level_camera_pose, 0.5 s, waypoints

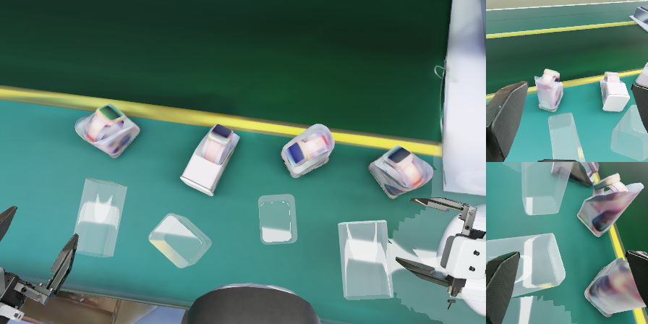R 213 737 13, -82 48 32, 23 -22 95, 82. L -273 620 15, 39 29 88, 92 -1 -40, 82. Camera 874, -4 99 15, 100 4 0
R553684253418548532523478595082 L432655254539529588592499460082

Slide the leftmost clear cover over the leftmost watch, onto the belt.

R547688251419559500482475595082
